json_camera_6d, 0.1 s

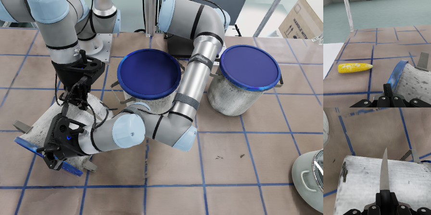R -265 -9 596, -6 71 70, -26 67 -70, 17. L -349 127 516, -92 24 32, -3 -84 54, 1. Camera 795, 6 -49 -87
{"right": {"position": [-0.265, -0.009, 0.596], "rotation": [0.964, 0.223, -0.144, -0.259, 0.666, -0.699], "gripper": 0.017}, "left": {"position": [-0.349, 0.127, 0.516], "rotation": [-0.397, -0.485, -0.780, -0.031, -0.842, 0.539], "gripper": 0.001}}

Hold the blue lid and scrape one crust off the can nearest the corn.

{"right": {"position": [-0.269, 0.001, 0.601], "rotation": [0.978, 0.132, -0.162, -0.209, 0.604, -0.769], "gripper": 0.000}, "left": {"position": [-0.349, 0.131, 0.521], "rotation": [-0.404, -0.475, -0.782, -0.032, -0.847, 0.531], "gripper": 0.000}}
